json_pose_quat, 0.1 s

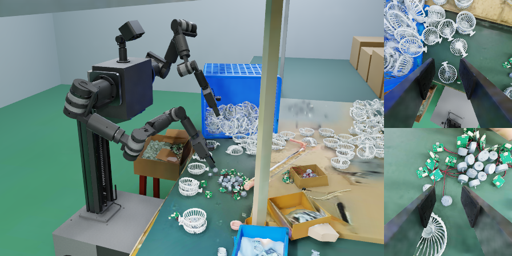R 483 -43 74, 48 16 -86, 34 -94 1, 37. L 406 287 227, 35 26 -90, 41 -91 -11, 35. Camera 959 -1611 856, -33 88 -34, 94 35 0
{"right": {"position": [0.483, -0.043, 0.074], "rotation": [0.040, -0.950, -0.171, -0.257], "gripper": 0.037}, "left": {"position": [0.406, 0.287, 0.227], "rotation": [0.096, -0.956, -0.192, -0.202], "gripper": 0.035}}

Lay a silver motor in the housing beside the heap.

{"right": {"position": [0.481, -0.042, 0.062], "rotation": [0.040, -0.950, -0.171, -0.258]}, "left": {"gripper": 0.033}}
